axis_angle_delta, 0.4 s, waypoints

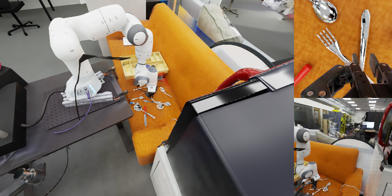R 449 -35 39, -1 -1 -100, 97 24 -1, 24. Camera 78 -663 1038, 27 52 -81, 89 -46 0

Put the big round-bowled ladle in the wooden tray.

position: 0.5 0.0 -2.7; rotation: -0.44 -0.85 0.28 0.3; gripper: 2.4
